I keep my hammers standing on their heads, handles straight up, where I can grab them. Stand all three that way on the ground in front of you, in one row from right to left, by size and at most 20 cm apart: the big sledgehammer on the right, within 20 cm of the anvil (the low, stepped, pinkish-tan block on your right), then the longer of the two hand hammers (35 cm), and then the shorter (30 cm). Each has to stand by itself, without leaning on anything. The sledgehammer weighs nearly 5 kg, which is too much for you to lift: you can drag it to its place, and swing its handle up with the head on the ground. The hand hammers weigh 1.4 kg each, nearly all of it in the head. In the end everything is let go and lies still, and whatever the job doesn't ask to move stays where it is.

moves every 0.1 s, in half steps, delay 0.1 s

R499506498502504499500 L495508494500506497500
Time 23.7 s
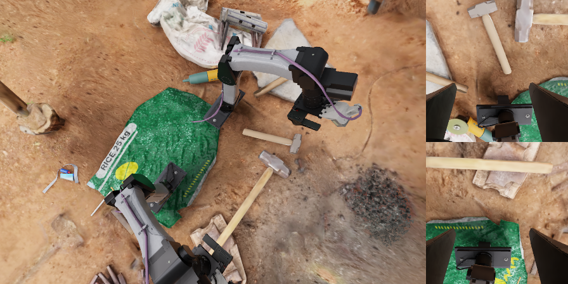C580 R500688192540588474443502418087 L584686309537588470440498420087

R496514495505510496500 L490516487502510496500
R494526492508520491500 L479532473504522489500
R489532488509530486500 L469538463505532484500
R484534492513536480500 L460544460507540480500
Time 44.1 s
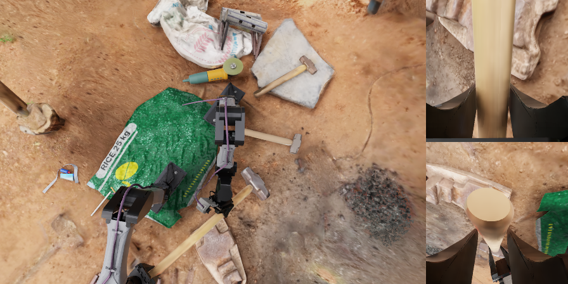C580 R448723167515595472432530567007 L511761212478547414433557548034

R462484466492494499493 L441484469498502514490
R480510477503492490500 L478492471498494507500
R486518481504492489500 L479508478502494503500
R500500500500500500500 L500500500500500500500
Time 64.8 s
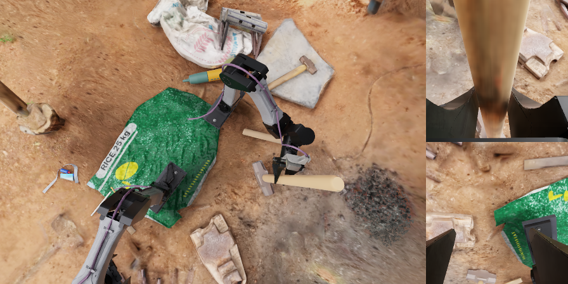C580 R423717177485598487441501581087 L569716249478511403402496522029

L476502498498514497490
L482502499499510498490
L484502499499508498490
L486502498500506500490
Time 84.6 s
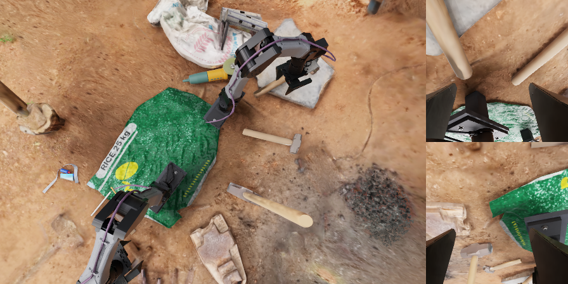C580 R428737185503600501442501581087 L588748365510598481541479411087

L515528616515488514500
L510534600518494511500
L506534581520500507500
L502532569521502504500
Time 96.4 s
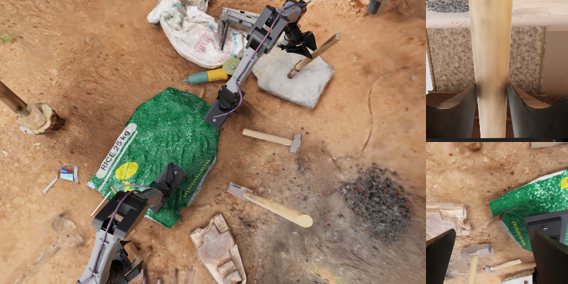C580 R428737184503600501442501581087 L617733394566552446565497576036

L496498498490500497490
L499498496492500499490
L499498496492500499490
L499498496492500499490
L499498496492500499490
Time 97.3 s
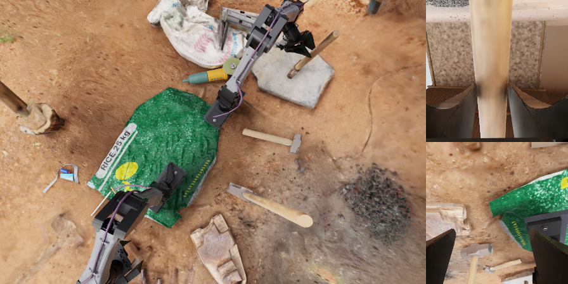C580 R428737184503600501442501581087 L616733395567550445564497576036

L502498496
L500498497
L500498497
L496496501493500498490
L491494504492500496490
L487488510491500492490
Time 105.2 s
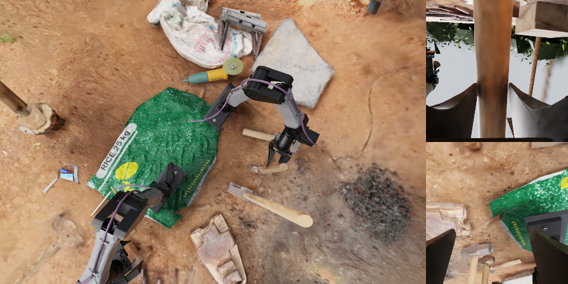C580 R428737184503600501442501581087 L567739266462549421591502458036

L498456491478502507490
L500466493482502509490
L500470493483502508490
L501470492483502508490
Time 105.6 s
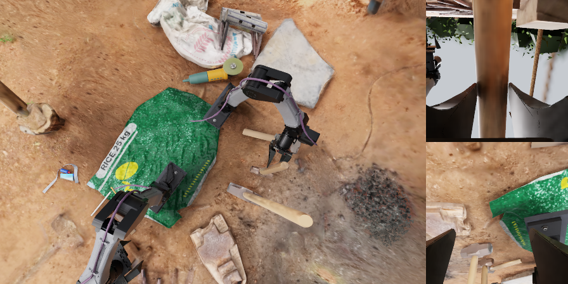C580 R428737184503600501442501581087 L567737266462546420591501458036

L500470493483502508490
L498472494483500508490
L496474495484500509490
L495476496486500511490
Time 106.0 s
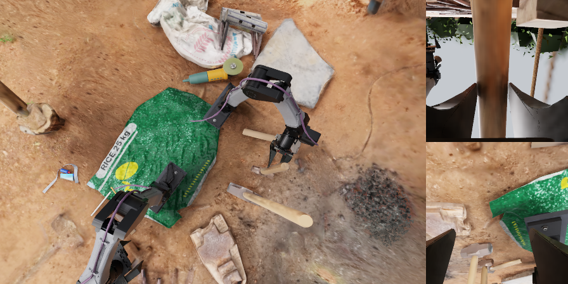C580 R428737184503600501442501581087 L568737266462546420591500457036

L493476498486502511490
L495476496486502511490
L495476496486500511490
L496476495484500509490
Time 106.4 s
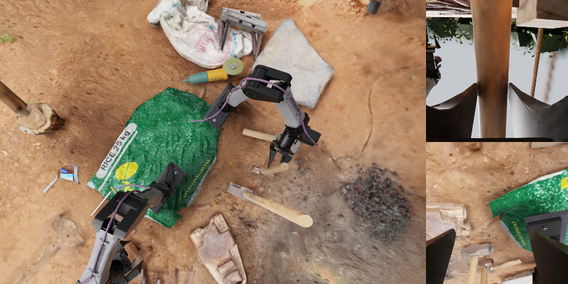C580 R428737184503600501442501581087 L567737266462546420590500457036

L495476496484502509490
L494476495486502511490
L492476496486502511490
L494476495486502511490
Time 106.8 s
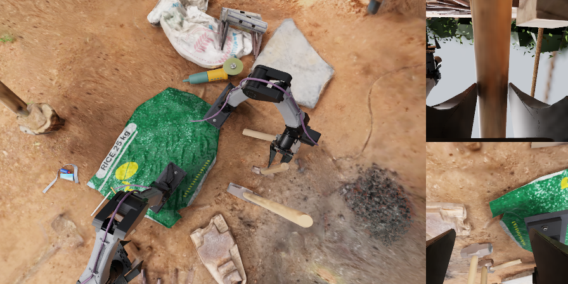C580 R428737184503600501442501581087 L568737266462546420591500457036

L495476496484502509490
L495474496484500509490
L495484496484502509490
L495494496484502509490
L496506498484502509490
L494516499484502509490
L491508502486502511490
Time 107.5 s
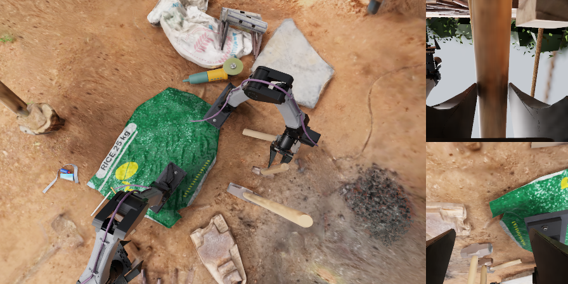C580 R428737184503600501442501581087 L569739265462546419590499457036

L487506502487502512490
L485506504487502512490
L485504504487502512490
L484504505487502512490
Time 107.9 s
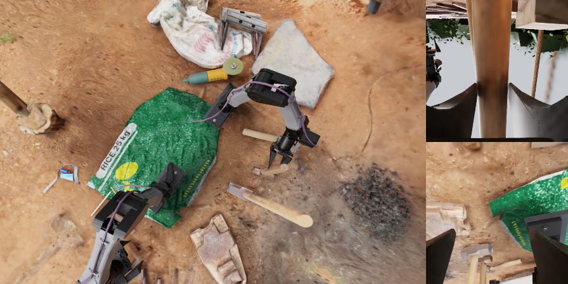C580 R428737184503600501442501581087 L569742265462546420590499457036

L482504506487500512490
L482506506486500511490
L482506506487500512490
L482508506489500516490
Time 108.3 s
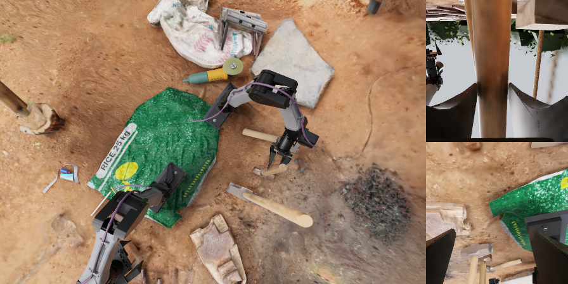C580 R428737184503600501442501581087 L569745265463546419590497457036

L480504507489500516490
L480502507489500516490
L480502507492500516490
L483502508492500516490
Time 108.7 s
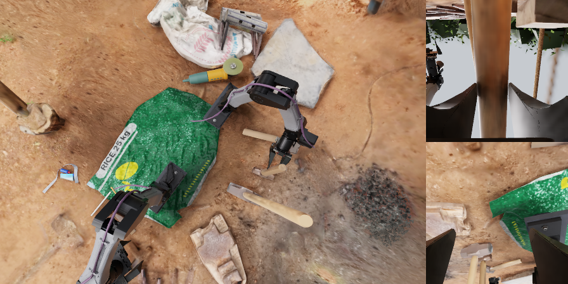C580 R428737184503600501442501581087 L569745265463544418590496457036

L483502508494500515490
L483502508494500515490
L482502506494500515490
L482500506495500514490
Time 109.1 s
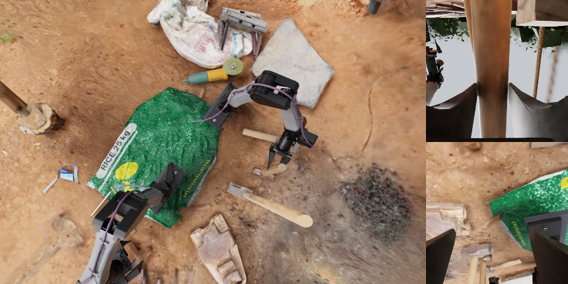C580 R428737184503600501442501581087 L569745265462542418590496457036

L485500504497500512490
L490500503498500511490
L494500502499500508490
L496500501500500507490
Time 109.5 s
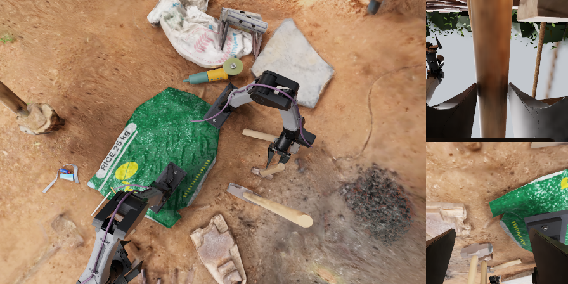C580 R428737184503600501442501581087 L568745265461539417590497457036

L496500501
hold
hold
hold
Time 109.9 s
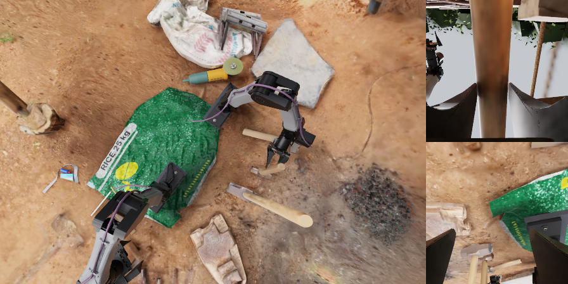C580 R428737184503600501442501581087 L567745266460539417590499457036

hold
L500500500500500500540
L500500500500500500540
L502506499503500498540
L505532504518500487513
L506544505522500483509
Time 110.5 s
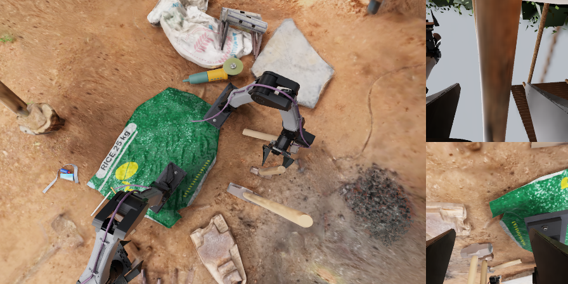C580 R428737184503600501442501581087 L566739265457527414590503456084

L508544504521500482500
L507544502521500482500
L507542502522500483500
L505538504519500486500
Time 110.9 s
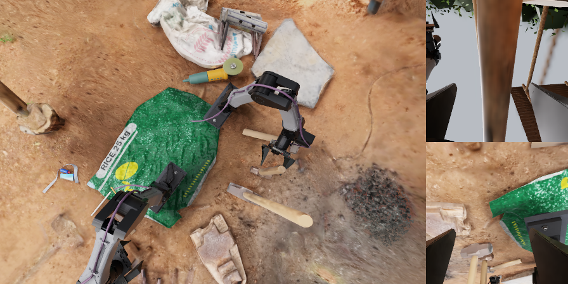C580 R428737184503600501442501581087 L566741265458530414590503457086

L505532504516500488500
L504524502513500490500
L503518500510500493500
L504510499506500495500
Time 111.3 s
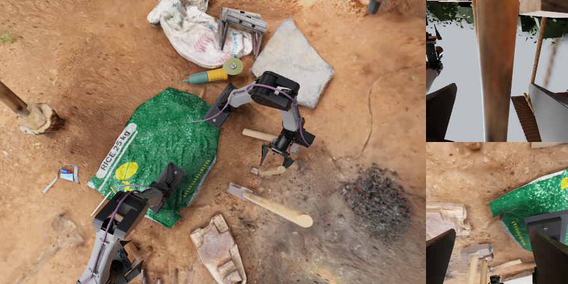C580 R428737184503600501442501581087 L566744266459537417590501456086

L504504499
hold
hold
hold
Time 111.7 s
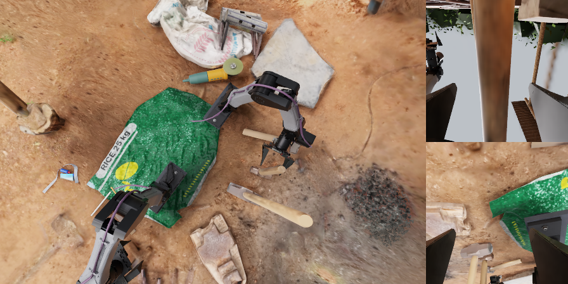C580 R428737184503600501442501581087 L567745266460539417590500456086

hold
L505492514
L512486526503500500500
L526478548505500494500
L538472564505502486500
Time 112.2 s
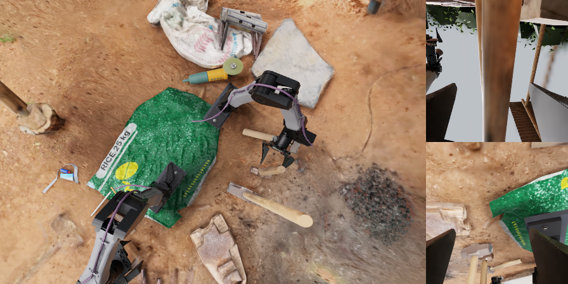C580 R428737184503600501442501581087 L568742269458540419590507457086

L535480556503504480500
L532494559507514470500
L525504564517524470500
L525520564522530466500
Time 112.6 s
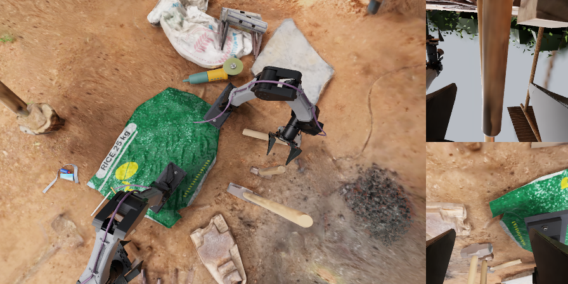C580 R428737184503600501442501581087 L574736280458548423588503453086

L521534562525536464500
L513540558527538467500
L512542559531538469500
L512540559533538470500
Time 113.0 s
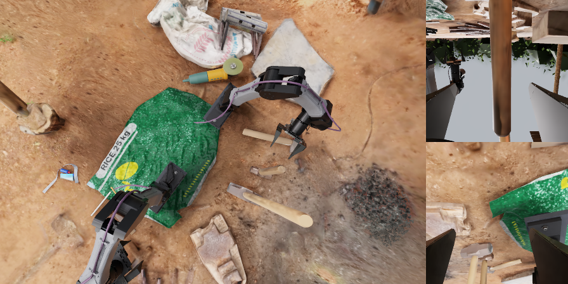C580 R428737184503600501442501581087 L578738286455562436580496440086

L513540560534536472500
L514540562534536475500
L513540563535536476500
L507542560532536473500
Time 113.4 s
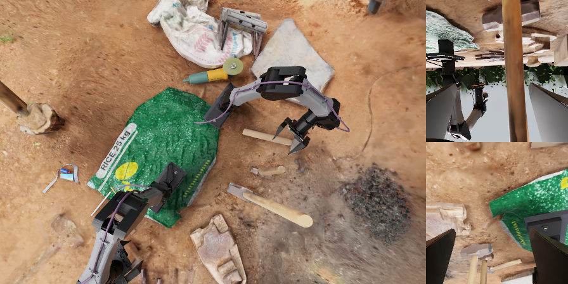C580 R428737184503600501442501581087 L580742293456577454567495426086

L502544556531538471500
L496548551527538469500
L489546546523540468500
L477544542520540467500
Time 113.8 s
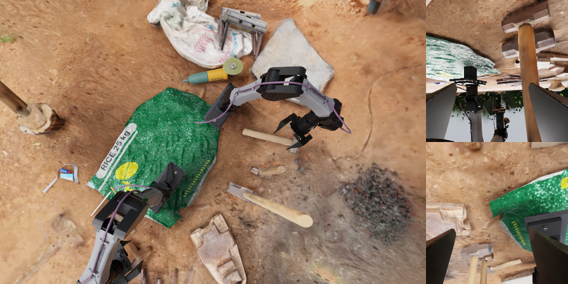C580 R428737184503600501442501581087 L582749299463588471553494416086

L474538542519540466500
L474536542519540466500
L474536542519540468500
L475538544519540468500
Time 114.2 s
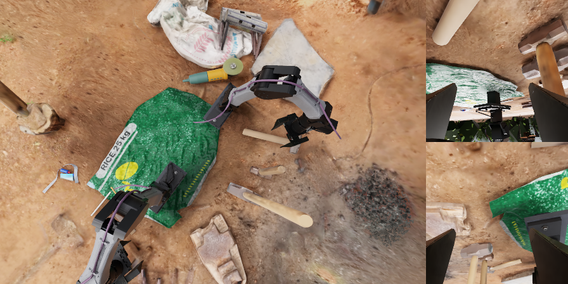C580 R428737184503600501442501581087 L580755303476595482535491407086

L475538544520540467500
L475536544520538467500
L475536544520538467500
L479538541520538470500
